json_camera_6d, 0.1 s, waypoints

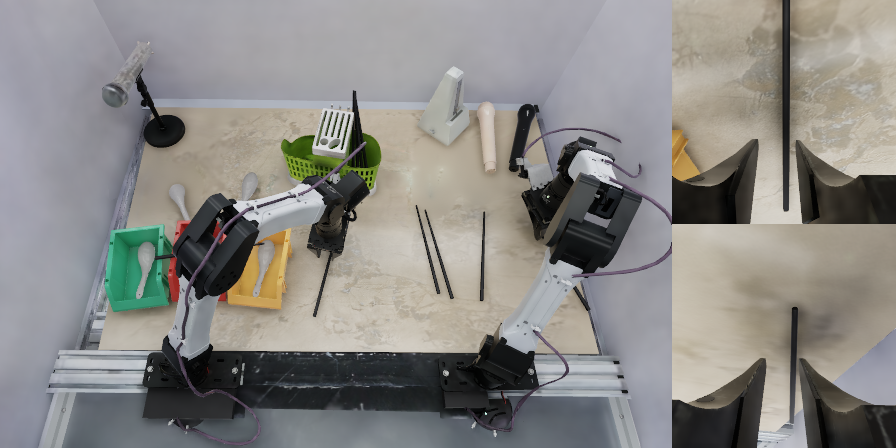R 508 18 1064, -2 46 89, 95 -26 16, 28. L -23 67 1031, 2 31 95, 97 22 -10, 28. Camera 975, 0 -47 -88
{"right": {"position": [0.508, 0.018, 1.064], "rotation": [-0.302, -0.848, 0.436, 0.953, -0.257, 0.161], "gripper": 0.028}, "left": {"position": [-0.023, 0.067, 1.031], "rotation": [0.243, -0.923, 0.297, 0.970, 0.223, -0.098], "gripper": 0.028}}

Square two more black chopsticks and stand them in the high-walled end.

{"right": {"position": [0.514, 0.018, 1.071], "rotation": [-0.326, -0.841, 0.431, 0.945, -0.292, 0.146], "gripper": 0.029}, "left": {"position": [-0.015, 0.068, 1.039], "rotation": [0.239, -0.925, 0.297, 0.970, 0.213, -0.118], "gripper": 0.028}}
